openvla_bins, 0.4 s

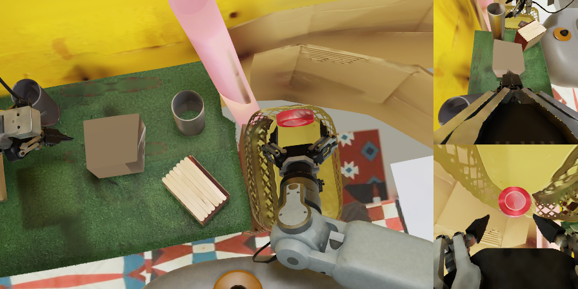R 167 -41 1135, 10 -66 75, -96 13 25, 87. L -262 -10 985, 64 9 77, 12 97 -21, 0. Camera 1111, 0 -21 -98

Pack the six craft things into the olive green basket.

137 137 79 105 67 105 226 128 128 128 128 128 128 0
